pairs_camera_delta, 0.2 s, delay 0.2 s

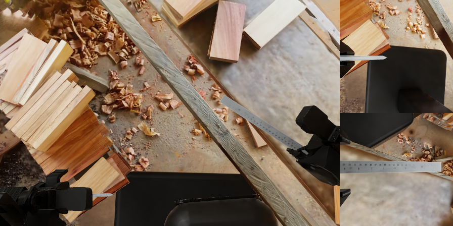R 333 72 933, -31 -3 95, 57 -81 16, 63. L -237 216 929, 34 17 92, 2 98 -19, 8. Camera 991, 0 -19 -98

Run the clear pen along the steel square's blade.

R: position x=-9 y=-5 z=+5 rotation rx=+0.0 ry=-0.1 rz=-0.1 grip=-17 | L: rotation rx=+0.0 ry=-0.1 rz=+0.0 grip=-8
